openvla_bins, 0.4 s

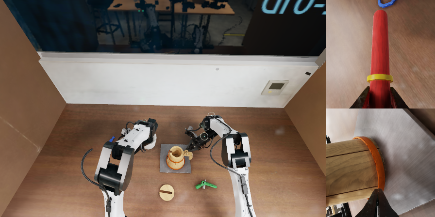R 137 239 922, -76 63 17, 45 32 83, 0. L -188 220 859, -62 47 63, 53 -34 78, 18. Camera 889, 1 -66 -75

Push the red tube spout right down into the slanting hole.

128 128 128 128 128 128 0 139 112 113 95 166 160 0
